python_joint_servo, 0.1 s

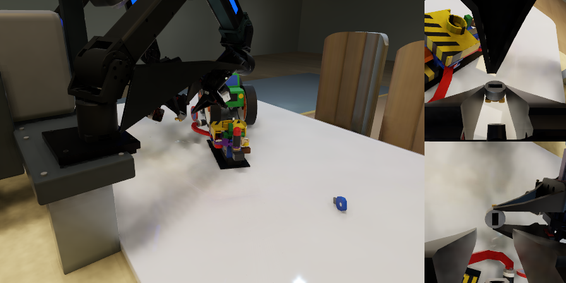R joints 21 143 105 -68 -35 11, 333 -15 147, -44 48 -76, 6 86 51, 40. L joints -14 130 56 5 59 -141, 313 12 121, -7 -87 -50, -88 -18 44, 27. Camera -146 -737 383, 56 74 -37, 79 -61 0
right.servo_j([0.371, 2.497, 1.824, -1.179, -0.616, 0.190])
right.gripper.move(0.040)
left.servo_j([-0.248, 2.261, 0.977, 0.086, 1.035, -2.470])
left.gripper.move(0.027)

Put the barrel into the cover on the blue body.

right.servo_j([0.373, 2.505, 1.821, -1.190, -0.621, 0.190])
left.gripper.move(0.015)
